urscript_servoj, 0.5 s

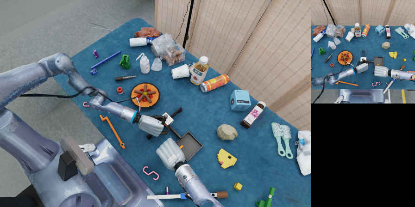R joints 60 -68 -14 -82 -122 57 -6, 322 -152 81, 1 0 -100, 3 100 0, 14, tips -6 98 110, -21 114 140, -24 79 88, -41 80 79, -57 83 66. L joints -60 -102 -4 -69 95 48 74, 425 -17 57, 71 -1 -71, -3 -100 -1, 53, tips 2 91 130, 19 134 151, 19 78 80, 37 82 73, 54 83 64. Camera 181 -221 850, 32 34 -89, 73 -68 0
servoj([1.0415, -1.1796, -0.2372, -1.4375, -2.1298, 0.9946, -0.1091]) # right
rq_move(219) # right
set_thumb([-0.006, 0.098, 0.110]) # right
set_index([-0.021, 0.114, 0.140]) # right
set_middle([-0.024, 0.079, 0.088]) # right
set_ring([-0.041, 0.080, 0.079]) # right
set_little([-0.057, 0.083, 0.066]) # right
servoj([-1.0542, -1.7795, -0.0664, -1.2000, 1.6543, 0.8370, 1.2832]) # left
rq_move(113) # left
set_thumb([0.002, 0.091, 0.130]) # left
set_index([0.019, 0.134, 0.151]) # left
set_middle([0.019, 0.078, 0.080]) # left
set_ring([0.037, 0.082, 0.073]) # left
set_little([0.054, 0.083, 0.064]) # left

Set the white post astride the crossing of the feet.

rq_move(255) # right
set_thumb([-0.006, 0.097, 0.110]) # right
servoj([-1.0451, -1.8068, -0.0554, -1.1631, 1.6749, 0.8688, 1.2600]) # left
rq_move(236) # left
set_thumb([0.002, 0.090, 0.131]) # left
